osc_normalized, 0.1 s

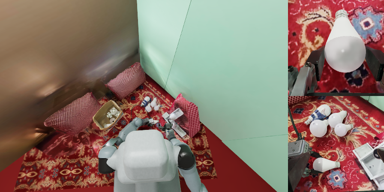R 294 -207 224, 79 14 -60, 17 -99 -2, 101. L 333 -121 24, 12 -63 -77, -98 -18 0, 54. Camera 42 2 1484, 40 -2 -91, -6 -100 -1

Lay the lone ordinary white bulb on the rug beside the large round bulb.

[0.000, 0.000, 0.000, 0.000, 0.000, 0.000, -1.00, 0.009, 0.024, 0.064, -0.002, 0.000, 0.021, 0.73]
